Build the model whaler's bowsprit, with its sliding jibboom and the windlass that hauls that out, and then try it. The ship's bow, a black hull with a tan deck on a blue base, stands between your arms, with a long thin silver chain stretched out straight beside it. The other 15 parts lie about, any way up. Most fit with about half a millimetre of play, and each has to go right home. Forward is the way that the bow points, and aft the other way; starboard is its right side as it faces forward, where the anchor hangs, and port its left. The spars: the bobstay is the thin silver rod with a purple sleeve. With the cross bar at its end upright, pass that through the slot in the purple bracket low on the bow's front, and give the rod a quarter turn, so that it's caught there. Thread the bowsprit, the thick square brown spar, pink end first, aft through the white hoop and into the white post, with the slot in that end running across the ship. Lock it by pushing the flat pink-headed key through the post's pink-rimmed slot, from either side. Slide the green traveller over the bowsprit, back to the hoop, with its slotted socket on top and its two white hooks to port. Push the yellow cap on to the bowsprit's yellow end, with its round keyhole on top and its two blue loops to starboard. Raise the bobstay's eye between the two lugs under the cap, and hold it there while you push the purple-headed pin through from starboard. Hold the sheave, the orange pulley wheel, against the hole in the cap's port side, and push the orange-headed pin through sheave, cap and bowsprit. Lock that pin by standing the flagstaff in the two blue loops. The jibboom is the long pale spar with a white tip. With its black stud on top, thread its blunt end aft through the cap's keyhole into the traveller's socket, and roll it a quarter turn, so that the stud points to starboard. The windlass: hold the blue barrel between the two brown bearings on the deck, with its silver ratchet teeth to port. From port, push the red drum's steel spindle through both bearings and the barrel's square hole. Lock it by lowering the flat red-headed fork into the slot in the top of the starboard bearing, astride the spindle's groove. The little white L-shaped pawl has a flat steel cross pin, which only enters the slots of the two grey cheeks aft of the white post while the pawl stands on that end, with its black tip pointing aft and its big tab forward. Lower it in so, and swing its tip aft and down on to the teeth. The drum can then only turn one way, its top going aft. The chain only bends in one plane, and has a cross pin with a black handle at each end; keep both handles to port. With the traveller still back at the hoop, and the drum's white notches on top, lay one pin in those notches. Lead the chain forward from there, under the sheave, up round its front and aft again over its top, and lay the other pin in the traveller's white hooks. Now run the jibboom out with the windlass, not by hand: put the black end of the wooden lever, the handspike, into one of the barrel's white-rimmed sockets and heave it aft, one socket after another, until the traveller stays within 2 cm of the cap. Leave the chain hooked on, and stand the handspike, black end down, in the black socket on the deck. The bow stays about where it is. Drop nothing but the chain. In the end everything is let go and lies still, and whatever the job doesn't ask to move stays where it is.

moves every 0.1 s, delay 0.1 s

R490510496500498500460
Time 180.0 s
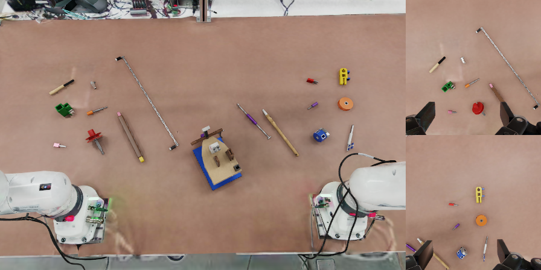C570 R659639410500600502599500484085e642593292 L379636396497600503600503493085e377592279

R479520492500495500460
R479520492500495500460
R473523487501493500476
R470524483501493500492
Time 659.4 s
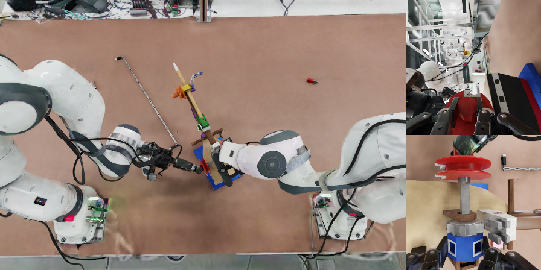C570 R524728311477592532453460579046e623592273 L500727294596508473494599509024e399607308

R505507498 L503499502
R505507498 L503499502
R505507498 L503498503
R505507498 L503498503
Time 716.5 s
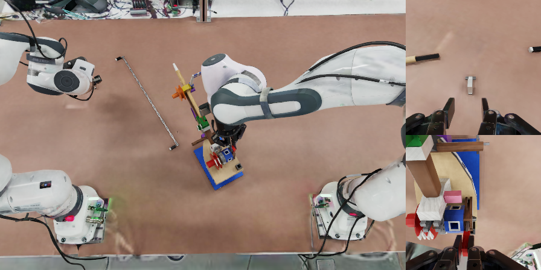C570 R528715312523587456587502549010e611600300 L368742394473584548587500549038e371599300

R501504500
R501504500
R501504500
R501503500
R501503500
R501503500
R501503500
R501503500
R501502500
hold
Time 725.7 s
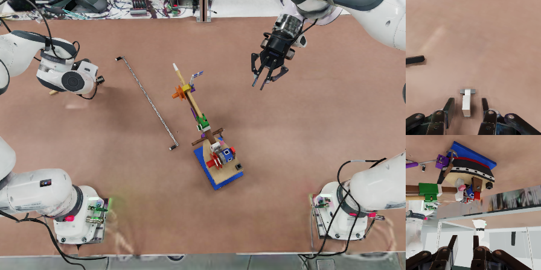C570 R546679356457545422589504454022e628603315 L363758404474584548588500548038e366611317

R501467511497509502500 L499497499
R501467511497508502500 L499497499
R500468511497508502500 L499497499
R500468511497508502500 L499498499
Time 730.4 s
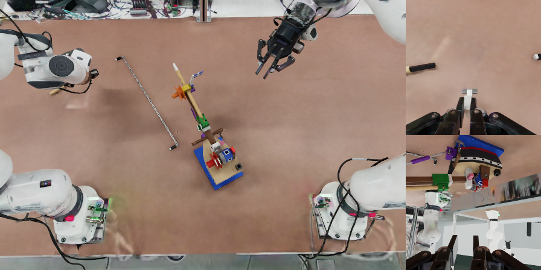C570 R547669361447540425582503443022e630601312 L364742401476588542588501548009e369601303

L512466468495500496492
L512472472495500497492
L511467471494500497492
L507470474495500498492
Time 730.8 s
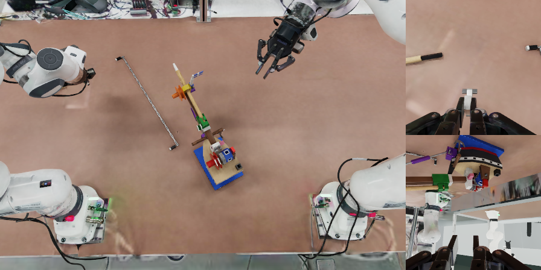C570 R547669361447540425582503443022e630601312 L368732393480591536588500548009e372595289

L510459467493500497492
L516450459492499496492
L523442453490500495492
L531438448490500495492
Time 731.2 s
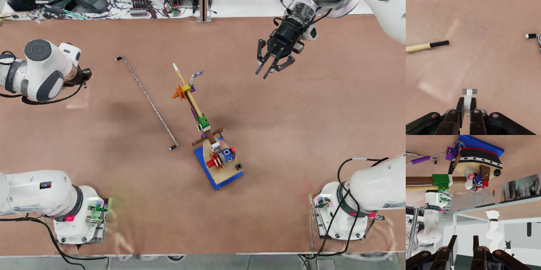C570 R547669361447540425582503443022e630601312 L371723384484595528587501549009e376592274

L533438447491500494492
L533449454492500494492
L532459461494500494492
L531469467494500495492
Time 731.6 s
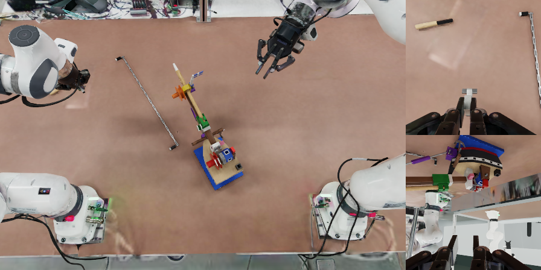C570 R547669361447540425582503443022e630601312 L381706368488598517587502549009e377592251

L523479478496500496492
L526482480495500496492
L530483479495500495492
L536481476494500495492
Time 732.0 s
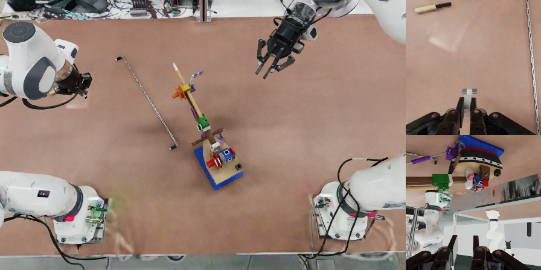C570 R547669361447540425582503443022e630601312 L388701359492599510588502548009e375594241

L530481483496500496492
L533480484496499497492
L536481482495498496492
L542482479494498496492
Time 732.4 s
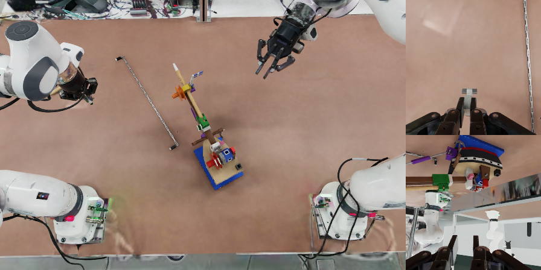C570 R547669361447540425582503443022e630601312 L396698352496600504588502547009e374595237

L535484485496498497492
L537486486496497497492
L539488484495497497492
L544488481494497496492
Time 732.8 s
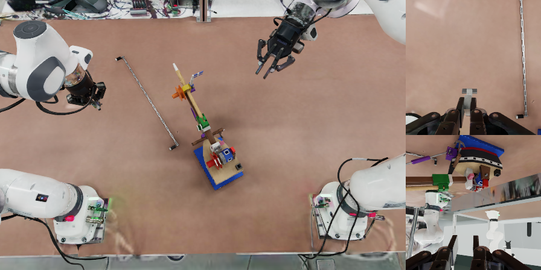C570 R547669361447540425582503443022e630601312 L406696345499600498589502546009e373596236

L537489486496497497492
L539490486495497497492
L541491485494497497492
L546491482493497496492
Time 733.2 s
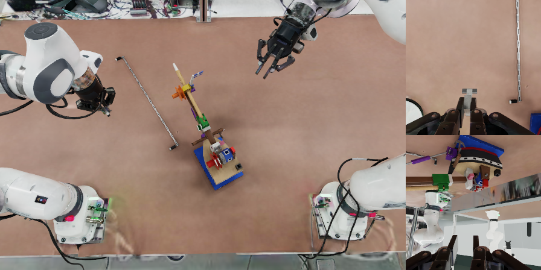C570 R547669361447540425582503443022e630601312 L415696338503600492588501547009e372596236

L539492488495498497492
L541493488494498497492
L544494486493497497492
L549495483492497497492
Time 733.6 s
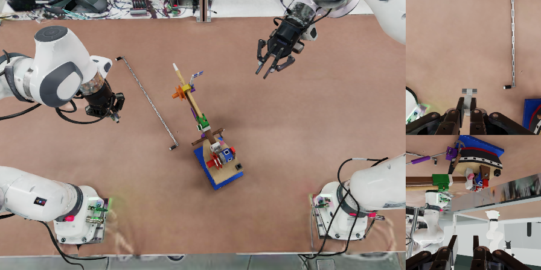C570 R547669361447540425582503443022e630601312 L425695332506599487589500547009e371596236

L542496489493498498492
L544496489492498498492
L547496487491498497492
L552496484490497496492
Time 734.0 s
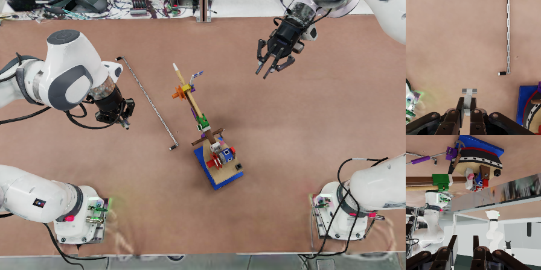C570 R547669361447540425582503443022e630601312 L434695326509598482588500547009e371595237

L544496489492498497492
L545497488492498498492
L547496486491498498492
L553496482490498497492
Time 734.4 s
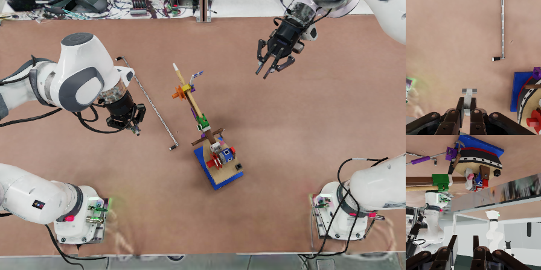C570 R547669361447540425582503443022e630601312 L445695320513596476588500547009e372594241

L545496487492498498492
L546497486492498498492
L548496485491497497492
L553496482490497496492
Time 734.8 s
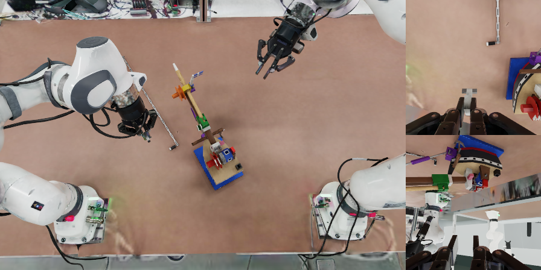C570 R547669361447540425582503443022e630601312 L455694314515594470589501546009e374593245

L546497487492498497492
L547497487492498497492
L551497486491498497492
L557498484490497497492
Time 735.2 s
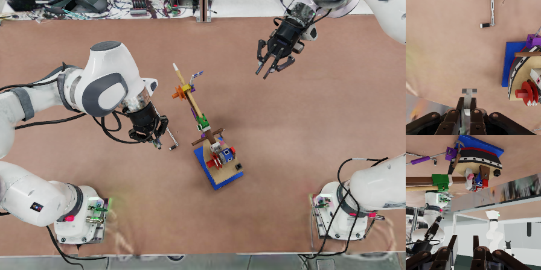C570 R547669361447540425582503443022e630601312 L464694308518591464589501546009e376592249

L549498489492497497492
L552499490492497497492
L555499490492497496492
L560499488491497496492
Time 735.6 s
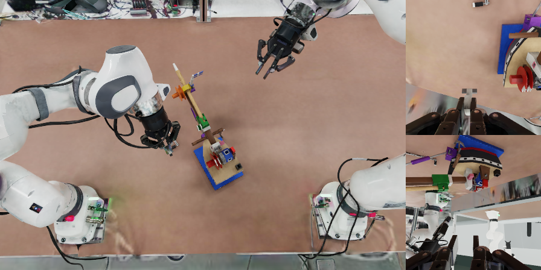C570 R547669361447540425582503443022e630601312 L475694303521588458589501546009e379591254

L552499492492497497492
L555499495492497497492
L558499498491497496492
L565499498490497496492
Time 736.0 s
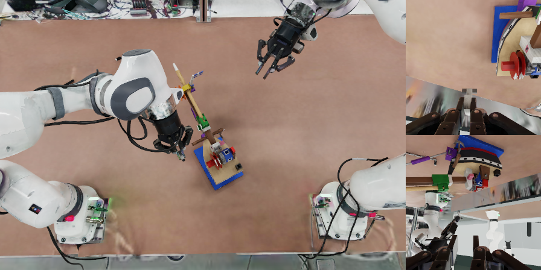C570 R547669361447540425582503443022e630601312 L487693298524585452589501546009e384591261

L555499500492497497492
L555500512491497497492
L555499523490497496492
L557499532489496495492
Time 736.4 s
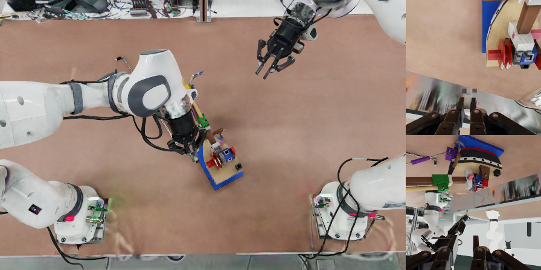C570 R547669361447540425582503443022e630601312 L496693298525581448589501545009e389592270

L555505540488496495492
L550510545488496495492
L543514545488497496492
L534512537490498496492
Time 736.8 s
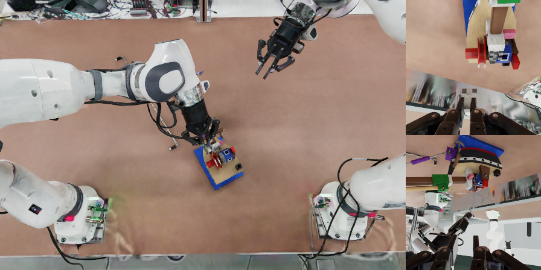C570 R547669361447540425582503443022e630601312 L507694306530576442588501547009e396595282

L524515526493499497492
L517517517495500498492
L512517511497500498492
L511516510
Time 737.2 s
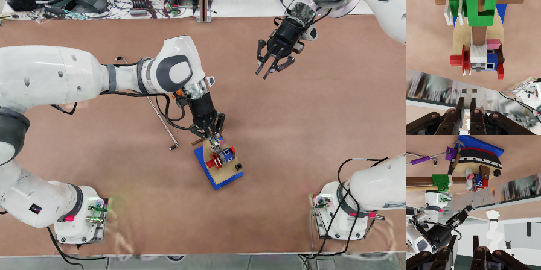C570 R547669361447540425582503443022e630601312 L512699312532572438588503548009e400599292

L511515511
L511512511
L511513511
L511513511
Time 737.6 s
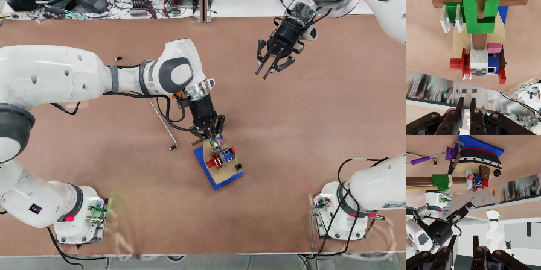C570 R547669361447540425582503443022e630601312 L512702312532571437588503547009e401601294

L511515510
L510516510
L510515509
L510513509
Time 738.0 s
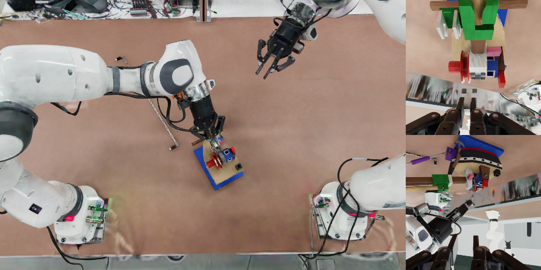C570 R547669361447540425582503443022e630601312 L512705312532571437588503547009e402601295

L510510509
L510508509
L510507509
L510507509
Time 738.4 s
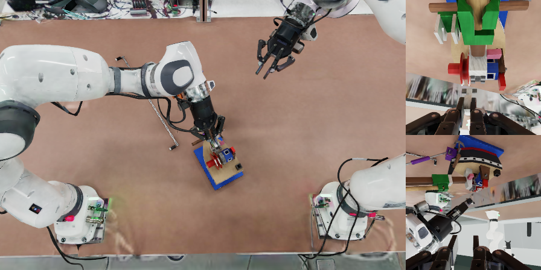C570 R547669361447540425582503443022e630601312 L512706313532571437588503547009e402602296

L509506507
L508504505
L506501503
L504499502
